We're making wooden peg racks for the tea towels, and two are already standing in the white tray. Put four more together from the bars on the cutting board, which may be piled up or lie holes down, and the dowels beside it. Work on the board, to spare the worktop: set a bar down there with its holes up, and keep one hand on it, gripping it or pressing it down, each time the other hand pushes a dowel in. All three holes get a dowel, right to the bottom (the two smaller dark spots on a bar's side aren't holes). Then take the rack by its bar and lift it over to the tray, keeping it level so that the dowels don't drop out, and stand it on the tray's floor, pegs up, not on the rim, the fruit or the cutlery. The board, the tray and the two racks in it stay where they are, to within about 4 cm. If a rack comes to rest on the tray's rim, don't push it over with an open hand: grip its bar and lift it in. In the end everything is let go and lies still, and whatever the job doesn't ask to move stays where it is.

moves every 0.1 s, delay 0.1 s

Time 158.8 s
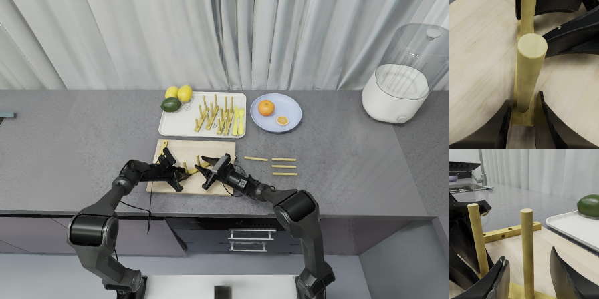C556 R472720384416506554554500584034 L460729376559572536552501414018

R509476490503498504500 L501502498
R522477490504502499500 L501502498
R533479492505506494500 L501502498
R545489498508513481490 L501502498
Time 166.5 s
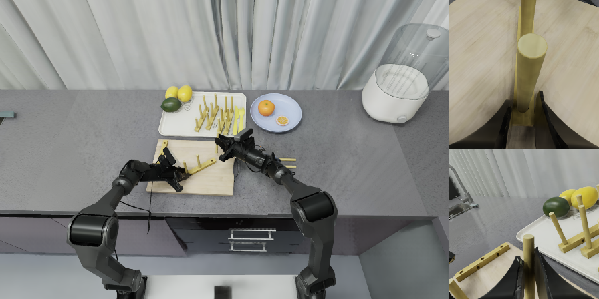C556 R489706399420512559559531575008 L460729376559572536552501414018

R492476489504495510493 L501502498
R493474490504495510493 L501502498
R494473490504496510493 L501502498
R494473490504496510493 L501502498
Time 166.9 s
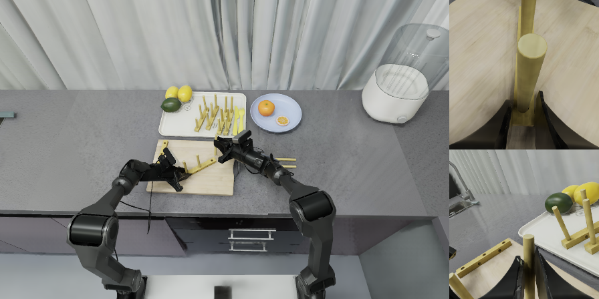C556 R488708398419512558558531575008 L460729376559572536552501414018

R494473490504496510493 L501502498
R494476491504496509493 L501502498
R496480492504497506493 L501502498
R497486494503497504493 L501502498
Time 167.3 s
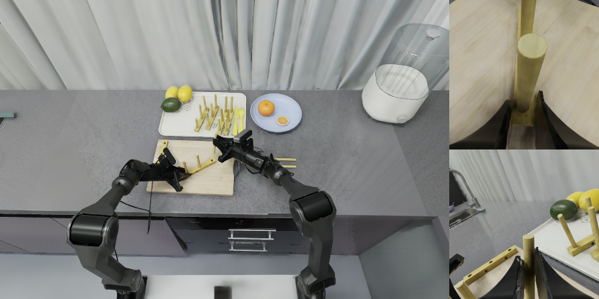C556 R487703397418505557555533577008 L460729376559572536552501414018

R499492497502498502493 L501502498
R499497499 L501502498
L501502498
L501502498
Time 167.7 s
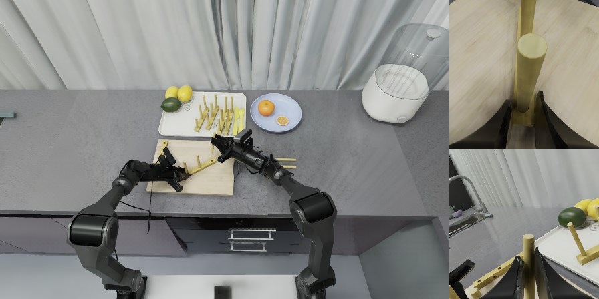C556 R486701396417503555553533578008 L460729376559572536552501414018

L501502498
R500507499 L501502498
R500514497501501501493 L501502498
R500522495 L501502498
R499528496 L501502498
R498529498 L501502498
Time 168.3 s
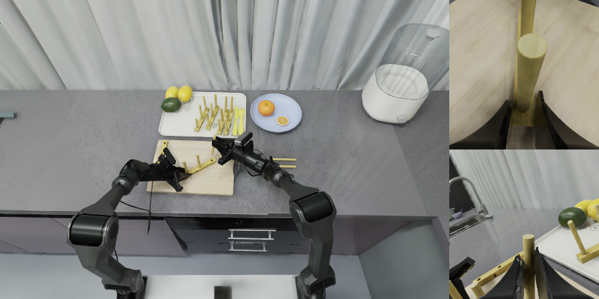C556 R486704395417501556553532579008 L460729376559572536552501414018

R499526499 L501502498
R499521499 L501502498
R500517499 L501502499
R500515500 L501502498
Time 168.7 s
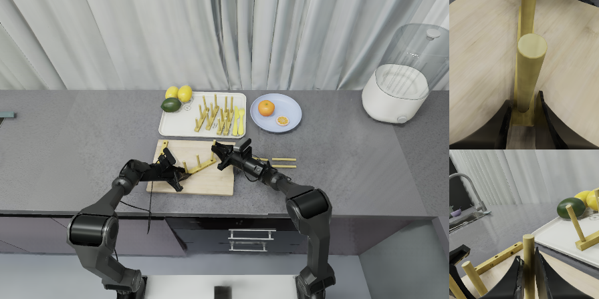C556 R485710394417501556553533578008 L460729376559572536552501414018

R500515499 L501502498
R500513499 L501502498
R500510499 L501502498
R500508499 L501502498
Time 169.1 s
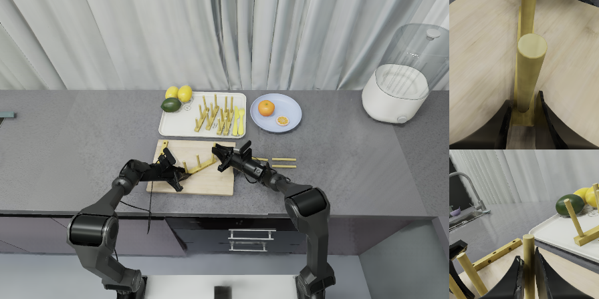C556 R486713394417501556553533578008 L460729376559572536552501414018

R499507499 L501502498
R499507499 L501502498
R500507500 L501501498
R500506500 L501502498
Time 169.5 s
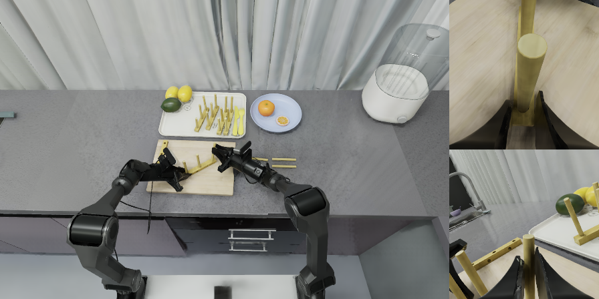C556 R486713394417500556553533578008 L460729376559572536552501414018

R500506499 L501502499
R500505500 L501502498
R500505500 L501501498
R501505500 L501502498
